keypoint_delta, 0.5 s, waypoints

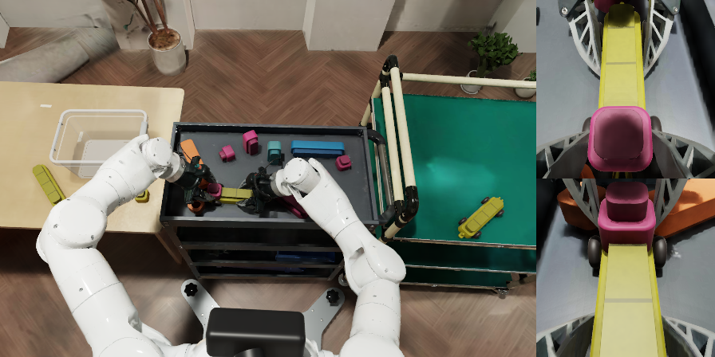R -55 1104 497, -73 68 6, 7 -1 100, 42. L -144 1070 502, 56 83 -2, -7 3 -100, 41. Camera 1199, 2 89 45, 100 -3 0

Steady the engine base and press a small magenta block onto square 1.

R500500500499500479501499520 L499504500500501484502500517
